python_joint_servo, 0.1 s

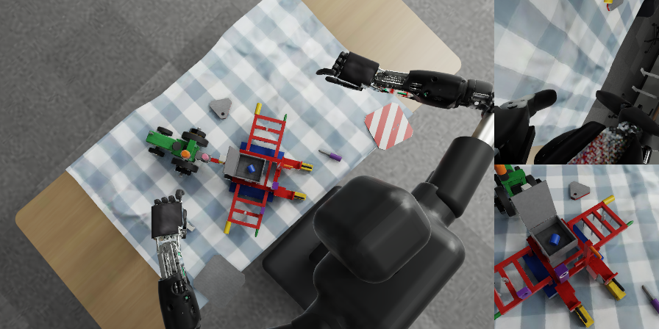R joints -18 -83 16 -104 25 8 -17, 393 -286 142, 65 33 -68, 53 44 72, 41, tips 16 18 146, -1 83 140, -2 40 81, -17 39 79, -33 39 78. L joints -53 68 -30 -94 -21 -5 -23, 407 235 156, 12 -43 -90, 69 -61 38, 42, tips 6 20 147, 21 85 138, 14 40 79, 28 40 75, 44 41 72. Camera 292 112 1104, 7 -7 -99, -70 -72 0
right.servo_j([-0.321, -1.446, 0.281, -1.808, 0.428, 0.139, -0.299])
right.gripper.move(0.041)
right.move_thumb(0.016, 0.018, 0.146)
right.move_index(-0.001, 0.083, 0.140)
right.move_middle(-0.002, 0.040, 0.081)
right.move_ring(-0.017, 0.039, 0.079)
right.move_little(-0.033, 0.039, 0.078)
left.servo_j([-0.916, 1.184, -0.530, -1.640, -0.363, -0.082, -0.406])
left.gripper.move(0.042)
left.move_thumb(0.006, 0.020, 0.147)
left.move_index(0.021, 0.085, 0.138)
left.move_middle(0.014, 0.040, 0.079)
left.move_ring(0.028, 0.040, 0.075)
left.move_little(0.044, 0.041, 0.072)

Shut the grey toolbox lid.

right.gripper.move(0.048)
right.move_thumb(0.016, 0.019, 0.146)
right.move_index(-0.001, 0.082, 0.140)
left.servo_j([-1.087, 1.077, -0.572, -1.529, -0.285, -0.149, -0.601])
left.gripper.move(0.048)
left.move_thumb(0.006, 0.021, 0.147)
